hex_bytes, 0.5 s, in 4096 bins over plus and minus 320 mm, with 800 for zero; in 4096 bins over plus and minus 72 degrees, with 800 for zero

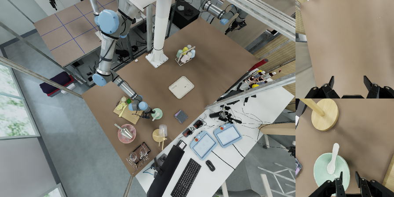R 42 1160 183, 29 95 -7, -94 30 19, 40. L 1058 947 1206, 10 99 12, -87 14 -47, 88. Camera 1222, 0 95 30, 100 0 0

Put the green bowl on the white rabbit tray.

8028038258007F9806FFF800800800800800800000
